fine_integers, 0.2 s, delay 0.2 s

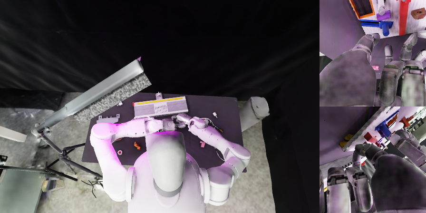R 426 -51 34, -15 66 -74, -98 -22 0, 0, tips -36 -93 190, -39 -97 191, -26 -79 97, -5 -80 91, 14 -85 82. L 358 -36 57, 4 -9 -100, 47 -87 10, 23, tips -41 86 192, -41 117 192, -22 83 95, -3 85 90, 15 90 78. Camera 7 29 1301, 40 1 -91, 1 -100 -1
42551,-5097,3397,-20092,16063,7746,0,-3565,-9318,18984,-3866,-9727,19139,-2552,-7870,9701,-453,-8042,9081,1398,-8472,8178,35846,-3605,5704,29507,7489,292,2264,-4136,8571,19171,-4078,11699,19217,-2219,8326,9539,-312,8499,8966,1540,8989,7810

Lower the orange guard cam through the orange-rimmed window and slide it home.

42564,-5276,4212,-20104,16119,7727,0,-3567,-9305,18993,-3863,-9715,19133,-2552,-7868,9703,-451,-8039,9084,1398,-8472,8178,35846,-3605,5704,29521,7485,278,2439,-4131,8583,19167,-4070,11674,19209,-2222,8330,9533,-311,8499,8966,1540,8989,7810
